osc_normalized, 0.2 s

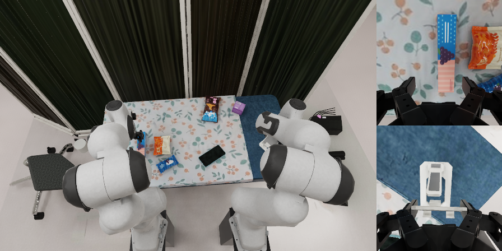R 374 -413 152, 2 2 -100, -77 -63 -3, 67. L 390 340 154, 0 0 -100, 4 -100 0, 74. Camera -175 24 1226, 52 1 -85, -2 -100 -2

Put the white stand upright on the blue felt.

[-0.064, -0.118, -0.189, -0.001, -0.006, 0.004, 0.37, 0.000, 0.000, 0.000, 0.000, 0.000, 0.000, -0.75]
